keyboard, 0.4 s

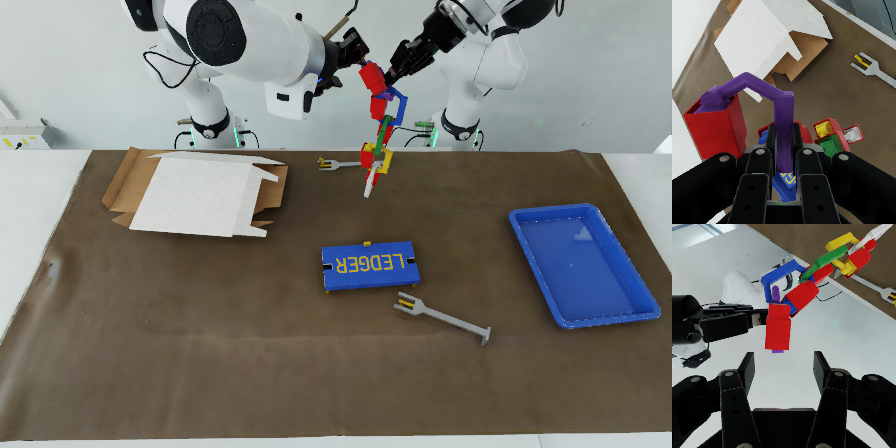R 33 425 641, 47 57 67, -71 69 -9, 56. L 120 492 715, -66 75 -6, 56 54 63, 14. Camera 876, 2 82 58, 100 -2 0

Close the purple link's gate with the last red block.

R> x1 L> d47 f5 w3 i7 q8 l5 x14
